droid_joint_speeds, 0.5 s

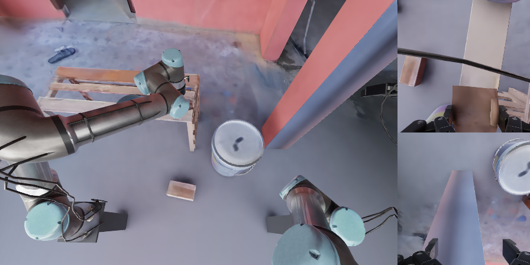R joints 45 -127 110 -96 -71 -41, 377 -565 871, 50 -3 -87, 1 100 -2, 88. L joints 41 -62 86 -113 -90 36, 531 95 558, 0 1 -100, 100 10 0, 62. Camera 2 -10 1339, 44 1 -90, 2 -100 0

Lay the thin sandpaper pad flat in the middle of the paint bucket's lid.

[0.00, 0.00, 0.00, 0.00, 0.00, 0.00, 0.00, 0.00, 0.00, 0.01, -0.01, 0.00, 0.01, 0.74]
